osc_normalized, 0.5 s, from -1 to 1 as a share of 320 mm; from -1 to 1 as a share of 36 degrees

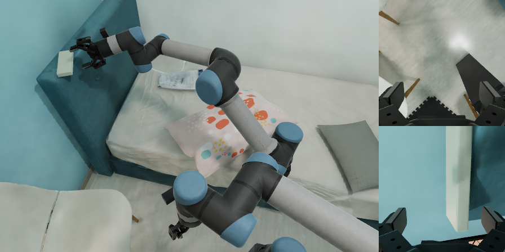R 949 -281 991, 87 44 -23, -21 -11 -97, 85. L 321 255 866, -3 1 -100, -68 -74 1, 85. Camera 275 479 1679, 14 -59 -80, -97 -23 0

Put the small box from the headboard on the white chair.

[0.040, 0.015, -0.061, 0.100, -0.209, -0.002, -1.00, 0.000, 0.000, 0.000, 0.000, 0.000, 0.000, -1.00]
